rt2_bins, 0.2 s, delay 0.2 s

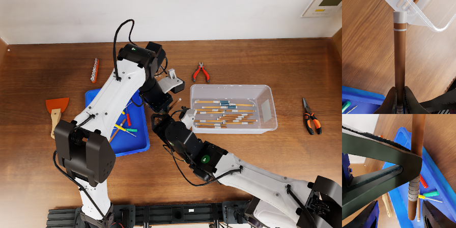R 292 63 165, 69 53 -49, -28 -43 -86, 43. L 327 37 163, -21 -34 -92, -72 -58 38, 7. Camera 67 30 794, 37 -2 -93, -3 -100 1

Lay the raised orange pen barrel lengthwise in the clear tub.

0 128 128 127 128 128 128 137 128 128 128 128 128 128 255
